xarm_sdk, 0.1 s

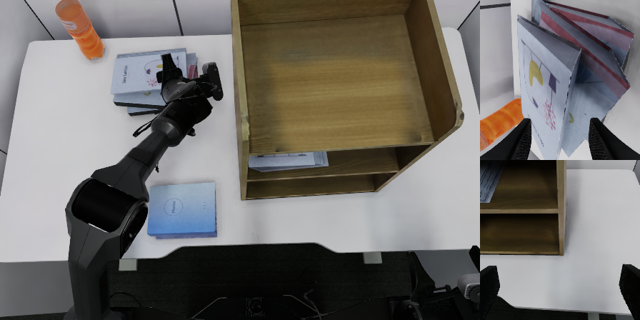R 101 -300 259, 86 7 -50, 6 -100 -2, 99. L 512 192 125, 57 33 -75, -76 -16 -64, 45. Camera 46 31 957, 32 1 -95, -3 -100 -2
right.set_servo_cartesian([101.4, -300.1, 258.7, -177.2, -59.8, 1.3])
right.set_gripper_position(850)
left.set_servo_cartesian([511.6, 192.2, 124.6, -139.9, 9.3, -70.5])
left.set_gripper_position(385)

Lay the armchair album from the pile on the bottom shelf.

right.set_servo_cartesian([101.5, -300.1, 258.7, -177.3, -59.8, 1.3])
left.set_servo_cartesian([511.6, 188.5, 124.4, -137.3, 11.7, -71.1])
left.set_gripper_position(391)
